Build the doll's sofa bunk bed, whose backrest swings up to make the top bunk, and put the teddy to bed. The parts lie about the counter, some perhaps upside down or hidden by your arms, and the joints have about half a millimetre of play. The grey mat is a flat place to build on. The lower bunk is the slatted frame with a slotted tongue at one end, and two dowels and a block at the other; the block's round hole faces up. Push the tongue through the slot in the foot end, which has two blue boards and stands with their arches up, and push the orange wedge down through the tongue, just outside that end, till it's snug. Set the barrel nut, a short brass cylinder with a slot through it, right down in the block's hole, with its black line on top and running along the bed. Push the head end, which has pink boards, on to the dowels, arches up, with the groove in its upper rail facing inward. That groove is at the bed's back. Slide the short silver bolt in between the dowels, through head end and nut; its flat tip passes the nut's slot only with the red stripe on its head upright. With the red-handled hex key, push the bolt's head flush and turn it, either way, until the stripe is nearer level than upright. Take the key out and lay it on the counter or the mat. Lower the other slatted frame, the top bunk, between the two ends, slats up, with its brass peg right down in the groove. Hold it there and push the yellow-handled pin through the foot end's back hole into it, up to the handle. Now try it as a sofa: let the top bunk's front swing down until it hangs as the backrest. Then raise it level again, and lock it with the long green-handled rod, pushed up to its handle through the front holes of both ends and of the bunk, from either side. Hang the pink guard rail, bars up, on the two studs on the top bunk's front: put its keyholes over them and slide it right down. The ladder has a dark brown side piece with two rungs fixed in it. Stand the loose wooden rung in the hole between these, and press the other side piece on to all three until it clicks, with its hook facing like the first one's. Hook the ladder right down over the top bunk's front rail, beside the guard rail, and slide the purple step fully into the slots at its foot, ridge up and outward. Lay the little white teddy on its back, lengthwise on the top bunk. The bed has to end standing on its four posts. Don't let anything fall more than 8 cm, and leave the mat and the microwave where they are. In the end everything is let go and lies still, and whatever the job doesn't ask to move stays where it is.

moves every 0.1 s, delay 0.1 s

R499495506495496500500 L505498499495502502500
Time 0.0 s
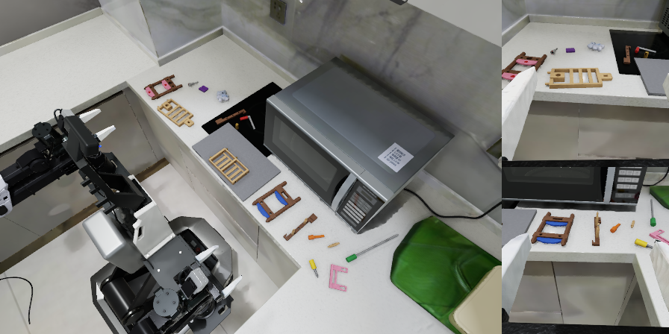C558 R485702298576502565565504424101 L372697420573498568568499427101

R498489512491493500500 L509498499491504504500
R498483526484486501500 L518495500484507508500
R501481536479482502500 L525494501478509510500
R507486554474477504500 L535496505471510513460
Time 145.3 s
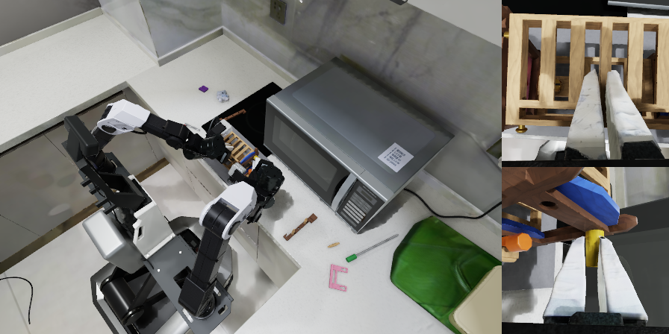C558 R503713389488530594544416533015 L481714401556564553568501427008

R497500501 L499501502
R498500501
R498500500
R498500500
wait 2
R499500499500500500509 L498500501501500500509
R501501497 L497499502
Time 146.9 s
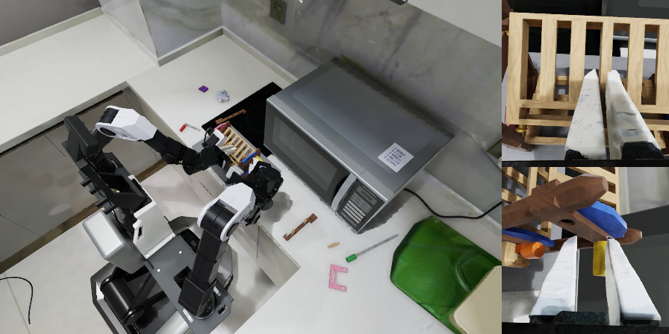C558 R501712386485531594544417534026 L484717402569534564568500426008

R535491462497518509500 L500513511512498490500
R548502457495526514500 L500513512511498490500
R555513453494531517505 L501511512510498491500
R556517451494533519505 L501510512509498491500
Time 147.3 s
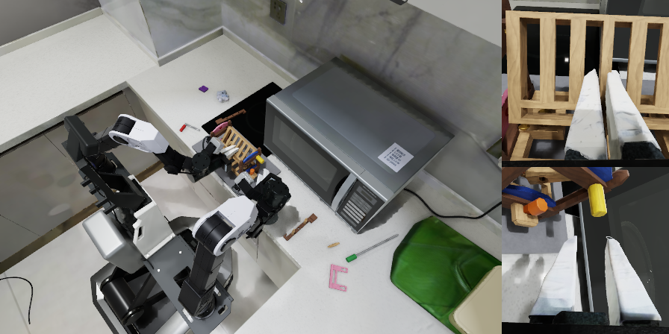C558 R512712373500534594564428526027 L486719404574511567567500426008

R555519450495533519500 L499507510505498496514
R555519450495533519500 L496506508
R556519449497534518500 L496501506500498501496
R556519449498534518500 L496499506500498500495
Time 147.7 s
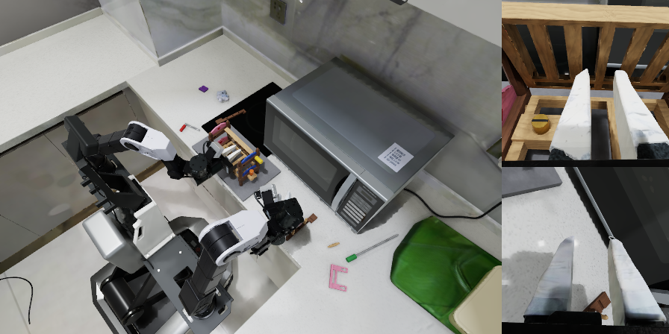C558 R530719356526543586587451498030 L487722405574503567567501426018

R555520448499534517500 L496500506
R554522447499535518500 L496501506
R555521448500535516500 L495499500
R554521448501535516500 L493498495
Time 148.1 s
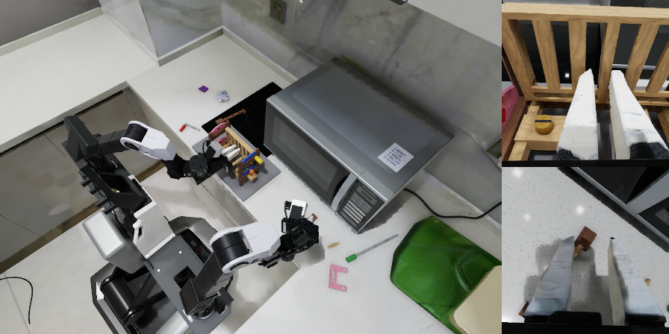C558 R548726338548552570587474459030 L487722406574503568568501426014

R553522447502535515500 L493498492
R552522447502535514500 L493500491
R546520451502532512500 L495500494
R540518457502528510500 L496500497
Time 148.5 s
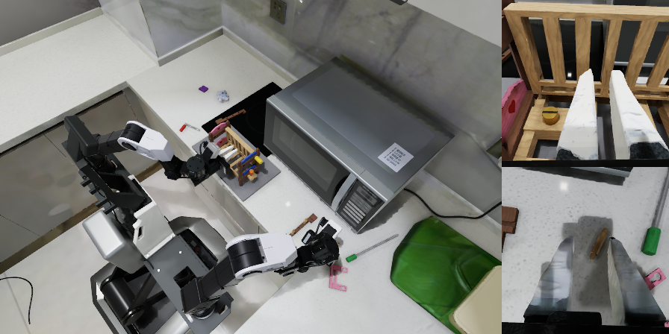C558 R565733321563561548564494424030 L484721404573503568568501427015

R529514467501521507500 L498500498
R522511474500515504500
R513507481500509503500
R509505485499506502500
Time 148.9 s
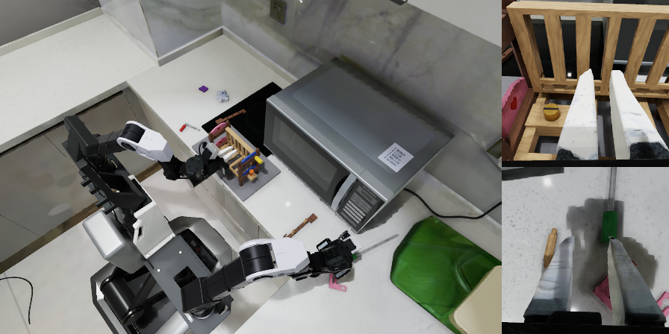C558 R574737312567565535545501411030 L484721404573503568568501427015

R506502488499505500500
R505501490499504500500
R503501490499503500500
R503501490499503500500
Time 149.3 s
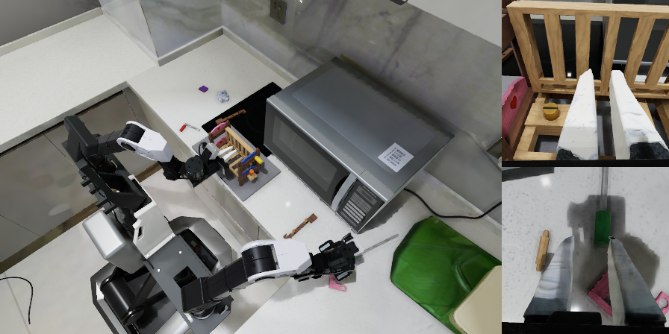C558 R575737311567566534543502410030 L484721404573503568568501427015

R503501490498503500500
R503501490498503500500
R502500493
R502500496
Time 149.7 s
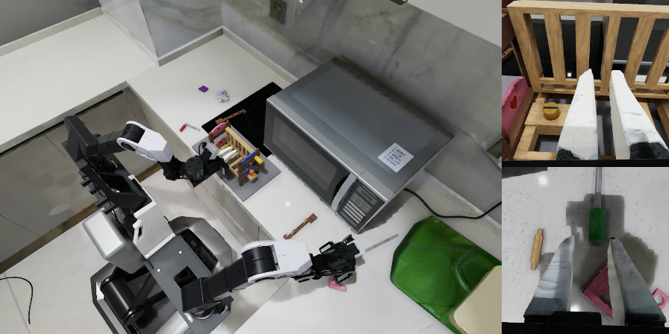C558 R576738309568567532541502409030 L484721404573503568568501427015

R501500498
hold
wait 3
R504506503501500499500
R507512506
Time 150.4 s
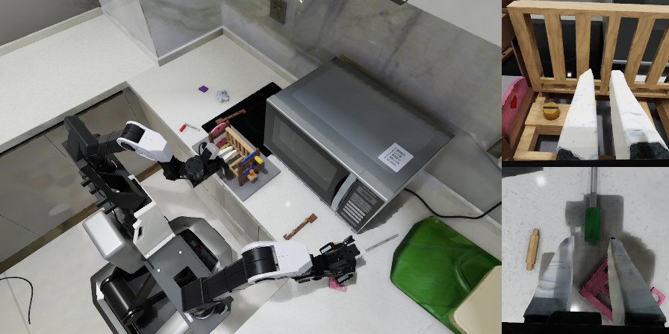C558 R577738309568566531541501409030 L484721404573503568568501427015

R508517507501499500500
R507518506
R505515506
R505512506
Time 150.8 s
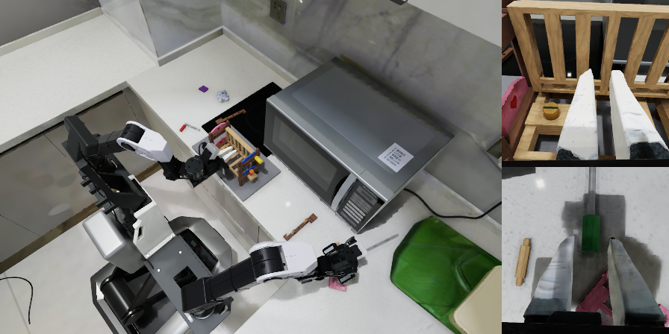C558 R580742310569565531540501409030 L484721404573503568568501427015

R505509505
R505507505
R504506505
R504507505
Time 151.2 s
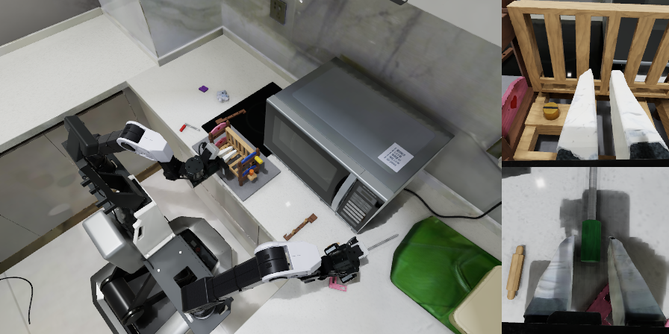C558 R582745311569566531541501409030 L484721404573503568568501427015

R504507506
R503505504
R501503504
R499501503
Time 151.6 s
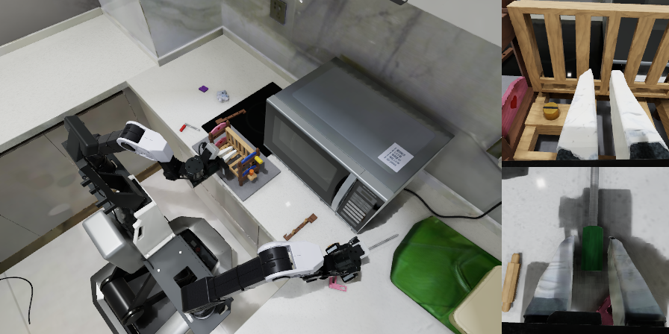C558 R583747312568566532541501409030 L484721404573503568568501427015

R499500503501500499470
R499500502500500500470
R498501502500499500483
R498501502500499500485
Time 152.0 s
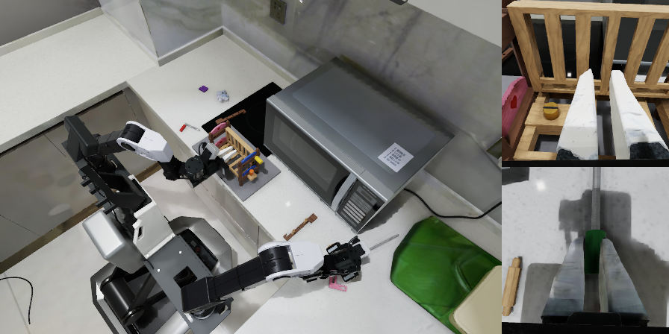C558 R584747312569565532541501409016 L484721404573503568568501427015

R499501501500500500485
R499501501500500500485
hold
hold
hold
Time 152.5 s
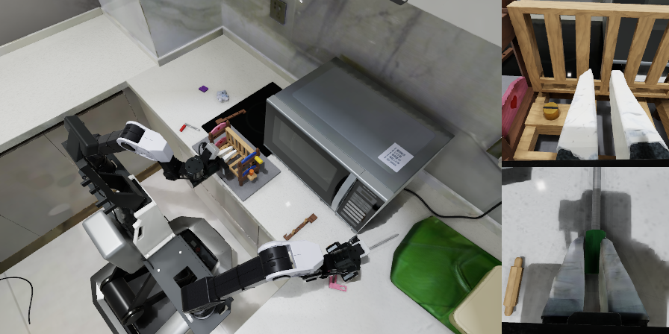C558 R584747312569565532541501409016 L484721404573503568568501427015

hold
R500490499 L504499504
R500480499 L508498507
R495471489499496501490 L509497507
R492465479499491501490 L509497506
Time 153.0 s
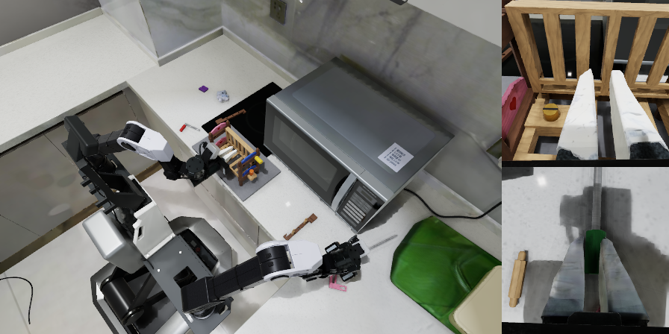C558 R581746312566567533543502410016 L484721405573504568568502427015

R486461461498487501490 L506498503
R481460448497485502490 L504498501
R474459444498482503490 L503498501
R471456445499480502490 L503498501
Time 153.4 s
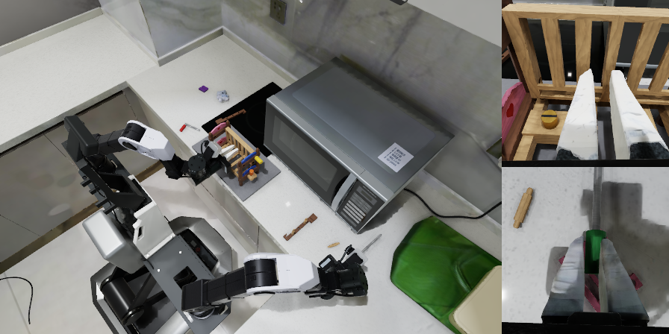C558 R571737300551574545564503423016 L485721406573503569569501427015

R466452463502476497490 L503498501
R461449480505473494490 L503498500
R462457509506471490490 L502499500
R468466528507470487490
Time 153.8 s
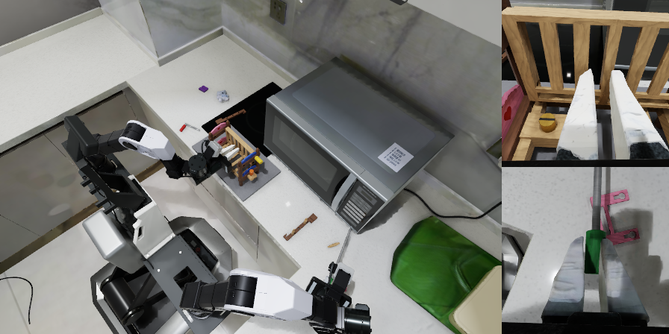C558 R554721292529570566591502458016 L486721406573503568568500427015

R473483548506469484490
R478495558506469483490
R479506564505469482490
R480512565504470481490
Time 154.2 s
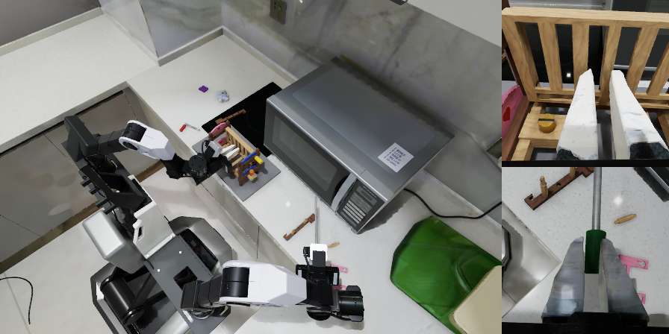C558 R546717309515560578598483494016 L486721406573503568568501427015

R481516564506471479490
R480516563508472478490
R482514555509475476490
R483512548511477475490
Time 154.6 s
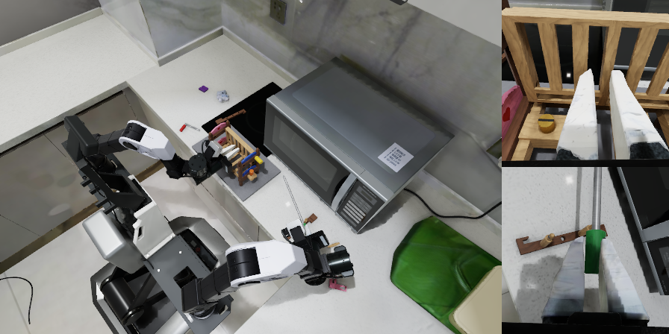C558 R541722333501551586583452527016 L486721406573503568568501427015

R487506536512480475490
R490503527513483475490
R494500519512487479490
R494500514510489484490
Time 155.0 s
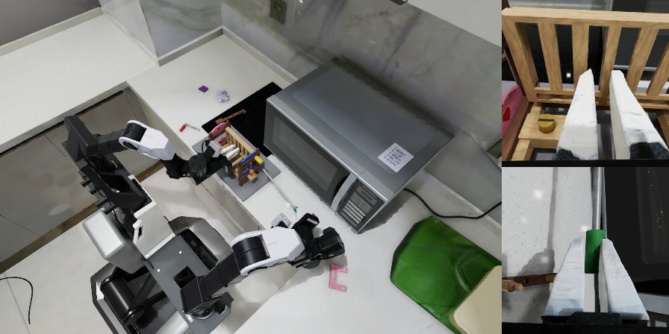C558 R537723346494538592551422535016 L486721406573503568568501427015

R493500512506494491490
R492500512502498496490
R493499509
R496498506
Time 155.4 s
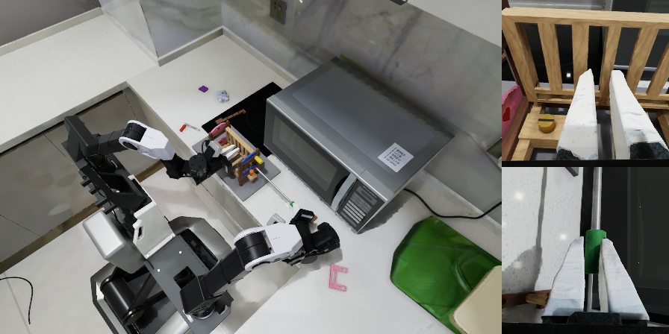C558 R534724351491532594539414533016 L486721406573503568568501427015

R500497502
R500497500
R501498500
R501497500
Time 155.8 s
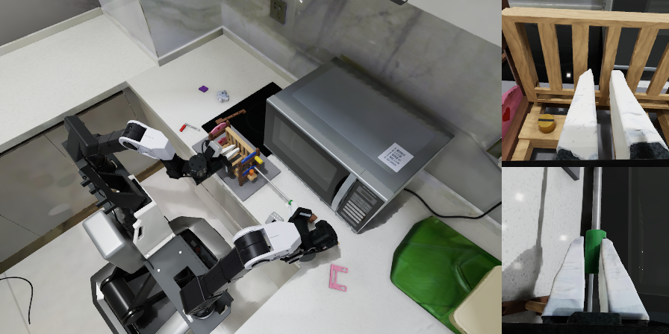C558 R533724352491532594539414533016 L486721406573503568568501427015

R501497500
R501497500
R501498500
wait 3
L498499498
L496497496
L496498496
L499499500
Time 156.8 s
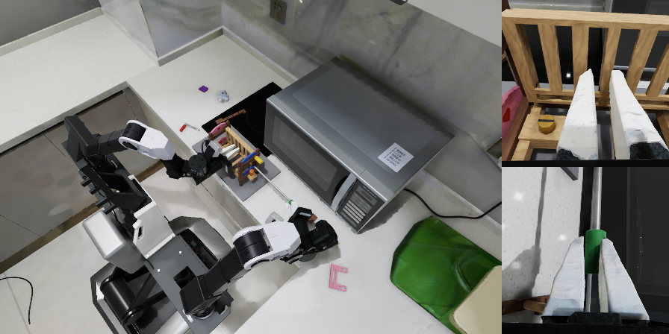C558 R533723352491532594539414533016 L486720405573503568568500427015

L501502503
L501502503
L500502501
hold
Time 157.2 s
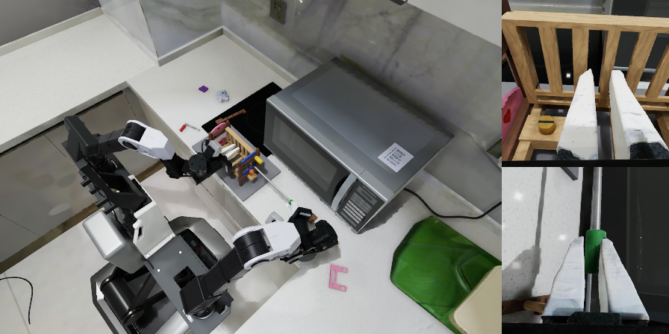C558 R533723352491532594539414533016 L486720406573503568568500427015

hold
hold
L498500497
L496499495
L498500499
L501501502
L501501503
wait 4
L498500498
L496499496
L498500498
L501501502
L501501502
hold
hold
hold
L498500498
L496499496
L498500498
L501501502
L501501502
hold
hold
hold
L498499498
L496498496
L496499496
L499500500
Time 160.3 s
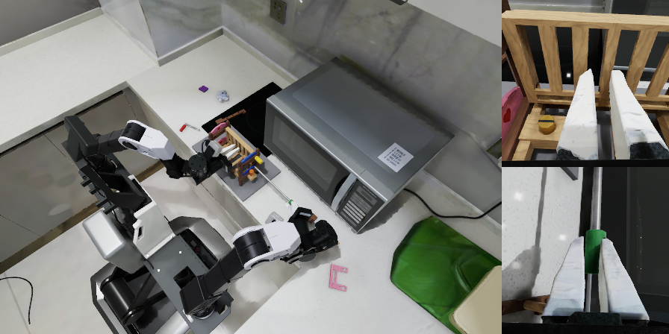C558 R533723352491532594539414533016 L486720405573503568568500427015

L501502503
L501502503
L500502501
hold
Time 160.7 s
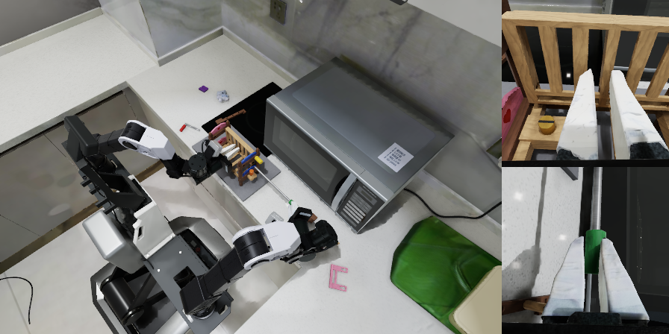C558 R533723352491532594539414533016 L486720406573503568568500427015

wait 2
L498499497
L496499495
L496499496
L499500500
L501502504
L501502503
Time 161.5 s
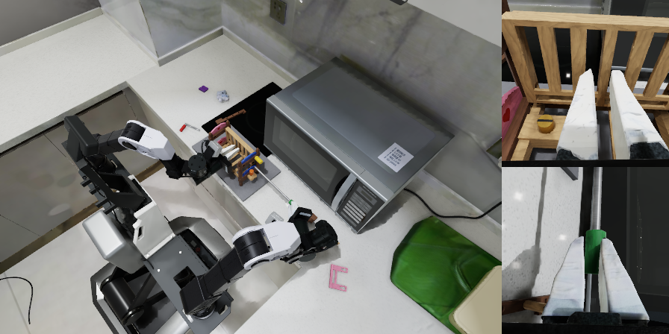C558 R533723352491532594539414533016 L486720405573503568568500427015

L500501502
hold
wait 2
L501500499500500500495
L501500499500500500495
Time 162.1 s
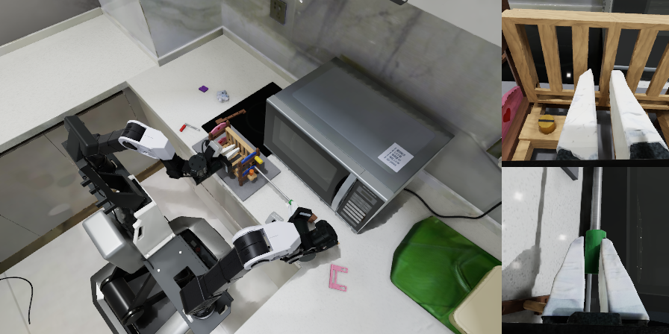C558 R533723352491532594539414533016 L486721406573503568568501427014

hold
hold
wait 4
L502500501
L503501502
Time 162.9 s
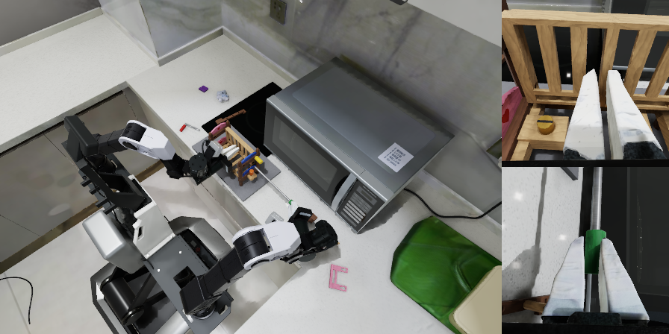C558 R533723352491532594539414533016 L487721406573503568568501427009

L504500503
L505500505
L506500506
L506500507
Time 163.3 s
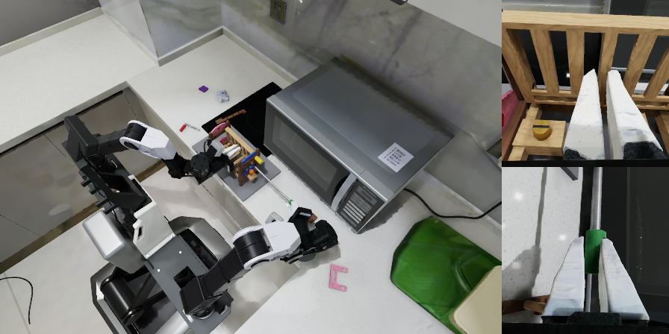C558 R533723352491532594539414533016 L488721406573503568568501427009

L504500505
L501500503
L500499501
hold
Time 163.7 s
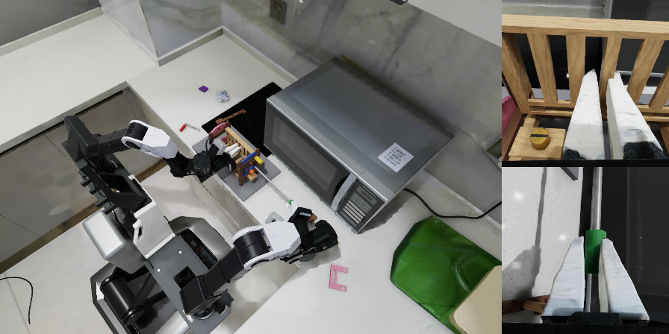C558 R533723352491532594539414533016 L489721408573503568568501427009

hold
L500500500500500500491
L500500500500500500491
L500500501500500500493
L500500501500500500493
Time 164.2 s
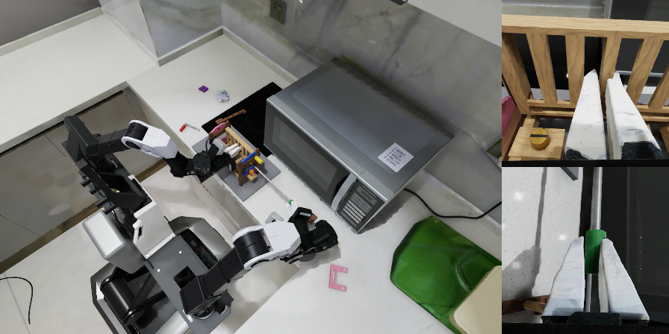C558 R533723352491532594539414533016 L489721408573503568568501427008

L500500501500500500493
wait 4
L499499499496500503493
L498498497492500507493
L497498497490500511493
L497498497490500512493
L497498497489500513493
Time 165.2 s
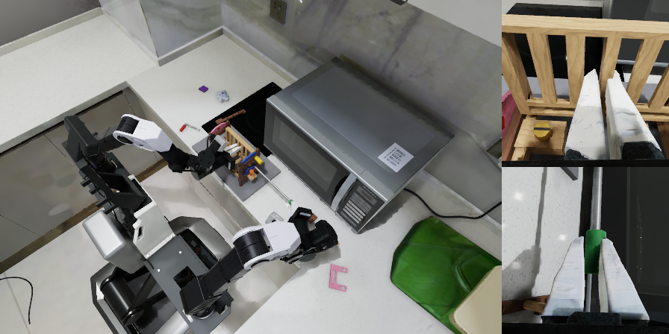C558 R533723352491532594539414533016 L489721407572518567568500427008

L497498496489500513493
L497497496489500513493
L497497496489500513493
L497498497489500513493
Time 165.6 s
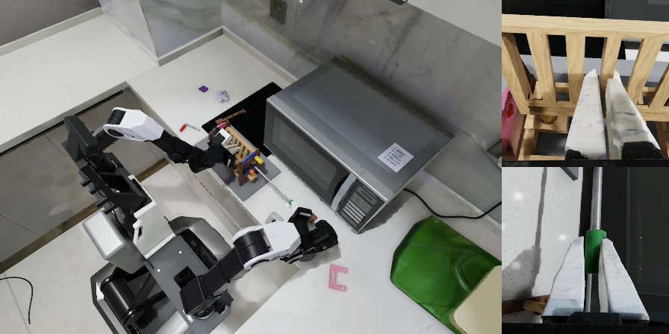C558 R533723352491532594539414533016 L487720406567541562568501427008

L497499497489499513493
L497498497489499513493
L498498497489500513493
L498498497489500513493
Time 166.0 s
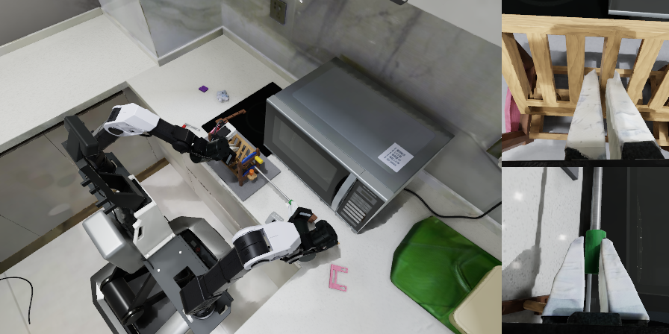C558 R533723352491532594539414533016 L486719405557562555568502427008

L498498497488500513493
L499498497490500512493
L500498497491500511493
L501500498495500506493
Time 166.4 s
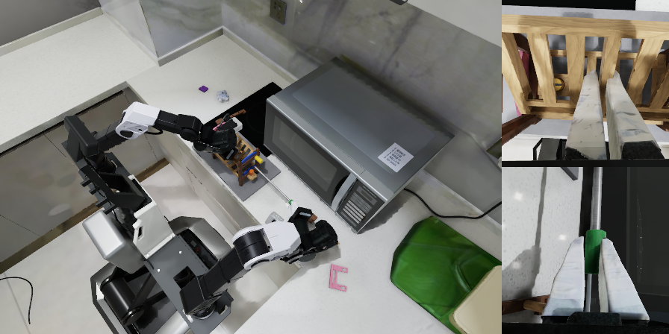C558 R533723352491532594539414533016 L484718404544578544567503426008

L501501498
hold
hold
hold
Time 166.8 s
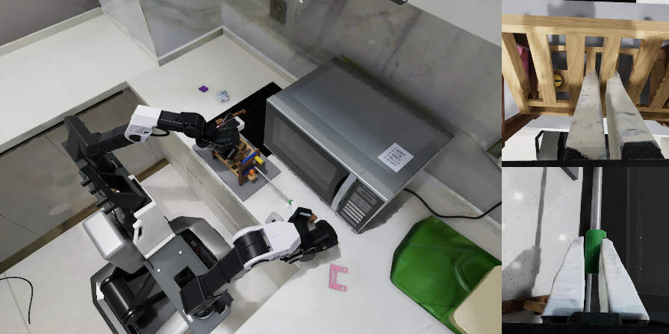C558 R533723352491532594539414533016 L485718404542581542567504426008

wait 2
R498500503501499499490
R497499505
R496501505
R494502505
R493501506
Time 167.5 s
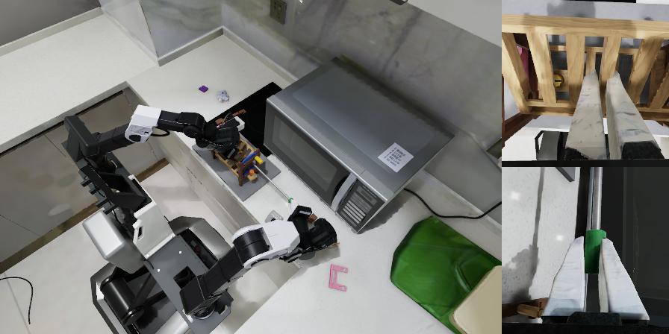C558 R533723354491531595537413532016 L485718404542581542567503426008

R493501505
R493501506
R494501506
R494500505
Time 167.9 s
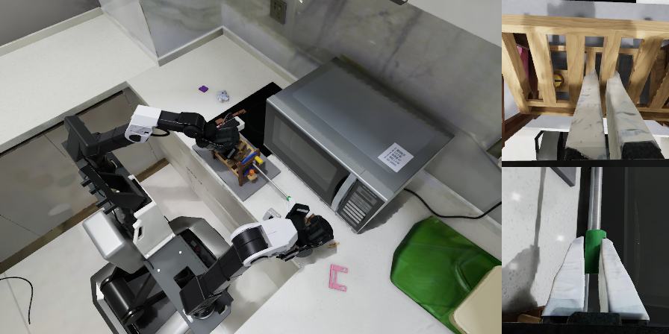C558 R531723356491531595538413532016 L485718404542581542567503426008

R493501505
R493500505
R493500505
R494500505
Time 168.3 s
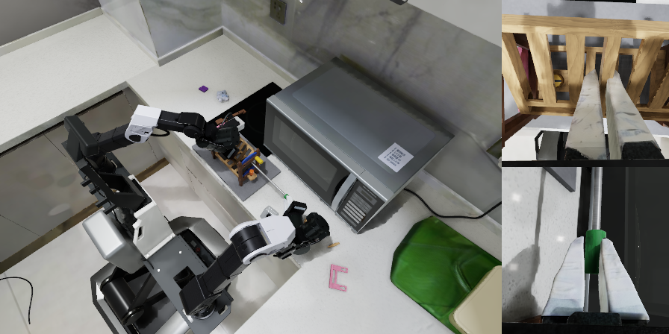C558 R529723358491531594538413533016 L485718404542581542567503426008

R494500506
R494500505
R493500505
R493500506
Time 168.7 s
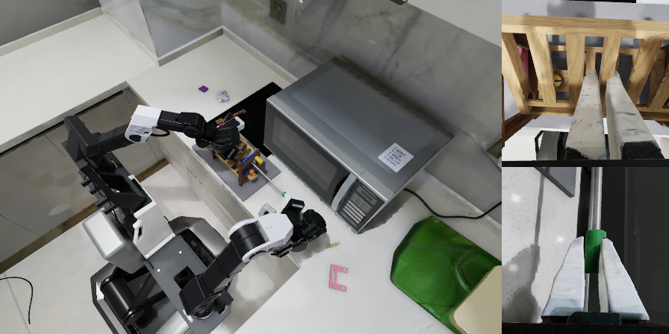C558 R528723359491531594538413533016 L485718404542581542567503426008

R494500505
R494500505
R494500506
R493500505
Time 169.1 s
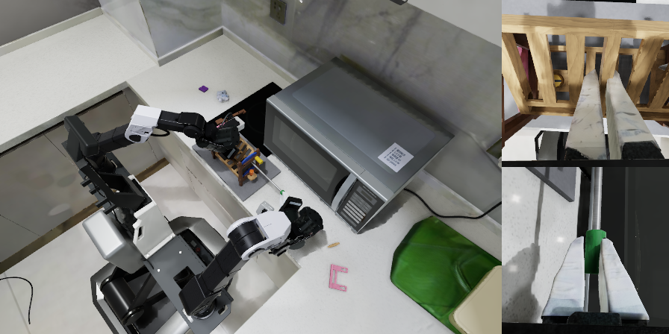C558 R526723361491531594538413533016 L485718404542581542567503426008

R493501505
R493501505
R494501505
R493501505
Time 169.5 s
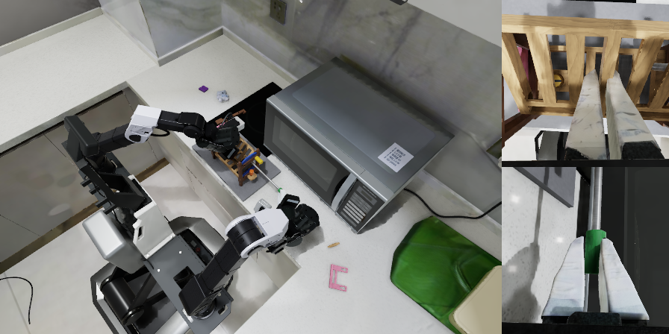C558 R524723363491531595537413532016 L485718404542581542567503426008

R494502506
R494502505
R493502505
R493502505
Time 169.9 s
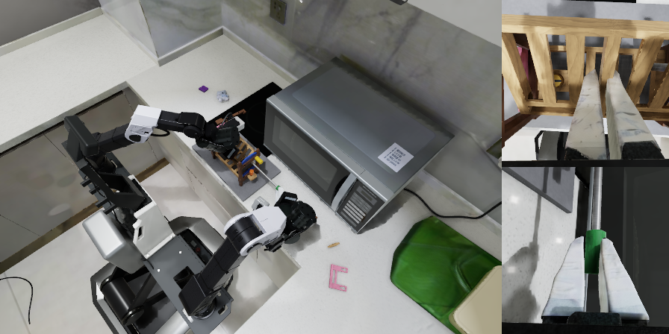C558 R523723365491531595537413532016 L485718404542581542567503426008

R493502505
R494502505
R493503506
R494503505
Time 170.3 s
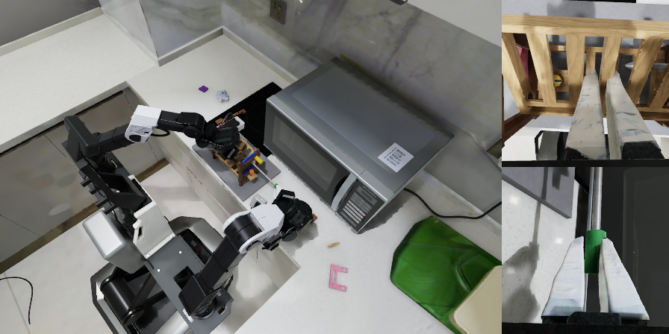C558 R521722367491531595537413532016 L485718404542581542567503426008

R493503505
R494503505
R493503505
R493503505
